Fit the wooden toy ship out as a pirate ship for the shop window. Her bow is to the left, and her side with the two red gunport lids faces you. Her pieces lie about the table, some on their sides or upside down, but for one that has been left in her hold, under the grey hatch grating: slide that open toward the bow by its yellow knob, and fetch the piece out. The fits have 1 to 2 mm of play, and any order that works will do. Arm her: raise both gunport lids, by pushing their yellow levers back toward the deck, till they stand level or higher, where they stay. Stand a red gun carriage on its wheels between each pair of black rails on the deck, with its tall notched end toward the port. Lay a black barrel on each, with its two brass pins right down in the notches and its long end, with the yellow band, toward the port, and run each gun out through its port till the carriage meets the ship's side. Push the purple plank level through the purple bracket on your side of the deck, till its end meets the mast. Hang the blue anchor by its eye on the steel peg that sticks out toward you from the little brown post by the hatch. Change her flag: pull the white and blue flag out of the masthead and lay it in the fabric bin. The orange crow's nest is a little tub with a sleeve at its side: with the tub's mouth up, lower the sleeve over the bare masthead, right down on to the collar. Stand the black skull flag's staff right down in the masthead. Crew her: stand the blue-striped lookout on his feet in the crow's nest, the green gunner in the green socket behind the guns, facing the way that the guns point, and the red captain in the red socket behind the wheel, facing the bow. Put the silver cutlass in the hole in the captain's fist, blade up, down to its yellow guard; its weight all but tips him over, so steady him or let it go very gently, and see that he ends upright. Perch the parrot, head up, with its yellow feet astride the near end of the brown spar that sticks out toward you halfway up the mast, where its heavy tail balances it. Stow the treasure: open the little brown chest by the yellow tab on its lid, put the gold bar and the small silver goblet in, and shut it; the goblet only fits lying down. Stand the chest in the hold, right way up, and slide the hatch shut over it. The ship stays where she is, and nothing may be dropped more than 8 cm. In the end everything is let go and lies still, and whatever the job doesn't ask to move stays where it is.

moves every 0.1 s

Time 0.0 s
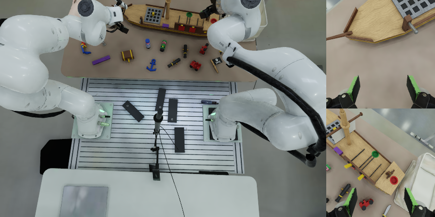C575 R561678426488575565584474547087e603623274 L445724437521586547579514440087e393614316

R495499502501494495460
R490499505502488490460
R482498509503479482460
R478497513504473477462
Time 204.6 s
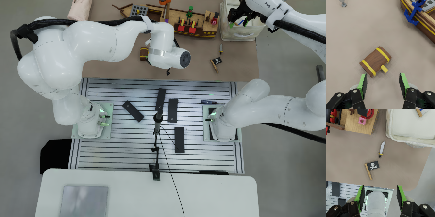C575 R596687407500600501599499513063e633623295 L487734399451570551569496572063e425621330

L512494504496476504500
L513495504498477505500
L513495503499477507500
L513494503499477508500
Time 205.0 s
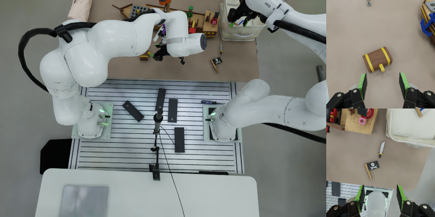C575 R596687407500600501599499513063e633623295 L490732401434567533544500590063e439629334

L514494504501478510500
L514494503502478511500
L513494501502482510500
L512494502502485509500
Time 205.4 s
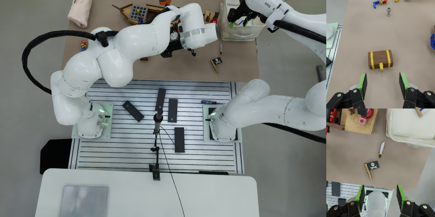C575 R596687407500600501599499513063e633623295 L495730403417554510513501599063e456648341

L504502501501490506500
L499509499500494504500
L492517499
L490516498
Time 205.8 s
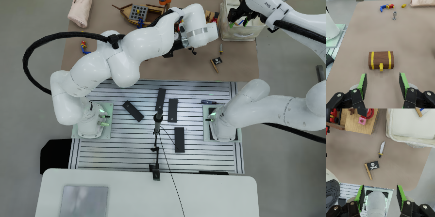C575 R596687407500600501599499513063e633623295 L493733403413550505505500600063e460656344

L494511498
L498503498e501499495
L501499497e502501495
L502500497
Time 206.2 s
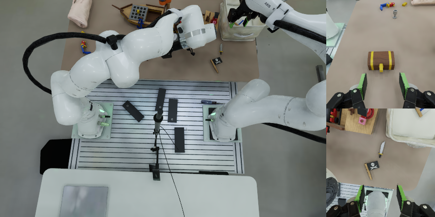C575 R596687407500600501599499513063e633623295 L492735403414550505505500600063e460655343

L501502497
L500502499
hold
hold
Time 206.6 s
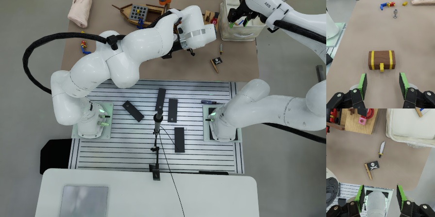C575 R596687407500600501599499513063e633623295 L492735403414550504505500600063e460655343

hold
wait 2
L494507499500499500465
L488513498500499500465
L484517499500500499469
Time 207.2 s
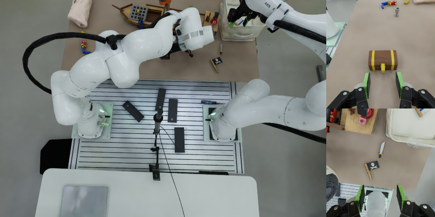C575 R596687407500600501599499513063e633623295 L489739403413550504505501600046e460654343

L485514500500500499478
L488511500500500500487
L490510501
L493508501
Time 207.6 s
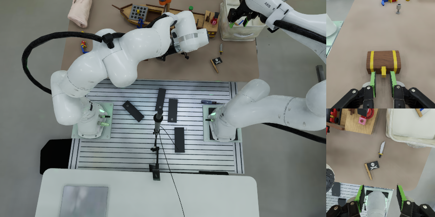C575 R596687407500600501599500513063e633623295 L485744402413550503505501600028e458652342

L495504501e501497492
L497501500e501498492
hold
hold
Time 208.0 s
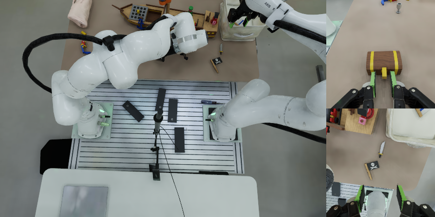C575 R596687407500600501599500513063e633623295 L484745402413550504505501600028e459651340

hold
hold
hold
hold
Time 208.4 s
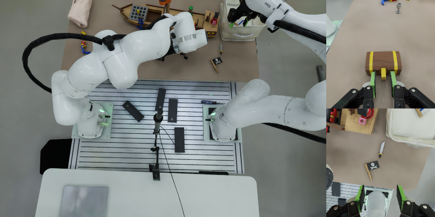C575 R596687407500600501599500513063e633623295 L484745403413550504505501600028e459651341

L500499500501500500472
L500499500501500500472
L500499500500500500475
L500500500500500500485
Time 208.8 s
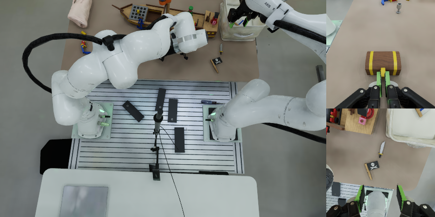C575 R596687407500600501599500513063e633623295 L484745403414550504505500600008e459651341

L500496501500500492492
L500492501499500484492
L498489500499500478492
L494490499499499480492
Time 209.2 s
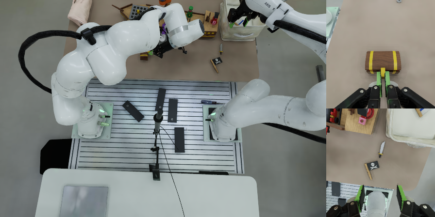C575 R596687407500600501599500513063e633623295 L485741403425566503505500600008e450640340

L496495498500500482492
L497494499500500481492e464470490
L495492499499500481492
L494491498499500481492
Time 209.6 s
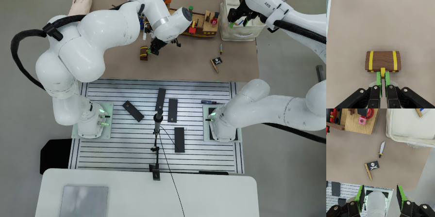C575 R596687407500600501599500513063e633623295 L484738403445584502505500600008e434627336

L494493499500500481492
L495493499500500481492
L492493499499500481492
L493494499499500481492
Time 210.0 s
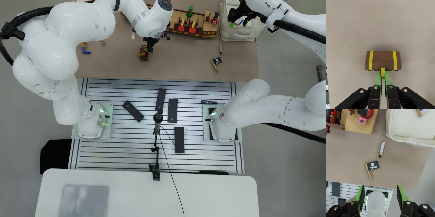C575 R596687407500600501599500513063e633623295 L482734403470595502505500600008e416618334

L493495499499500480492
L493495500499500481492
L492494500499500481492
L492495499499500481492
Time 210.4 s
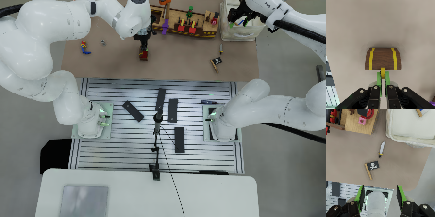C575 R596687407500600501599500513063e633623295 L479732403501600500505500600008e397615331

L492496499500500480492
L491496500500500480492
L492497500499500480492
L492497500499500481492
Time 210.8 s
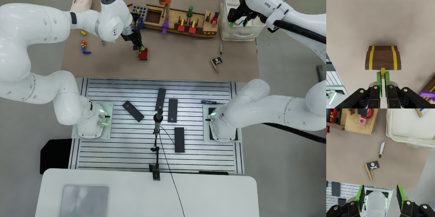C575 R596687407500600501599500513063e633623295 L475730403529596499504500600008e381615328

L492498499499500481492
L492498499499500480492
L496499500499500488492
L497499500500500490492e483505502
